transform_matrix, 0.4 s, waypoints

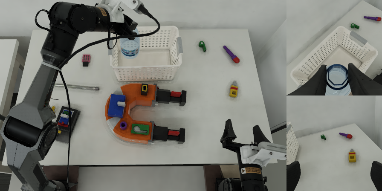R 181 -313 164, 97 -11 -20, -16 -96 -23, 88. L 454 37 325, 52 -52 -68, -71 -70 -1, 27. Camera 2 5 856, 39 -1 -92, -1 -100 1
right matrix: 0.171 -0.157 0.973 0.181 -0.254 -0.961 -0.111 -0.313 0.952 -0.228 -0.205 0.164; gripper: 0.088
left matrix: 0.473 -0.714 0.517 0.454 -0.490 -0.701 -0.518 0.037 0.732 -0.008 -0.681 0.325; gripper: 0.027

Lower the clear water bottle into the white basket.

left matrix: 0.549 -0.566 0.615 0.497 -0.369 -0.824 -0.429 0.055 0.750 0.009 -0.662 0.282; gripper: 0.011
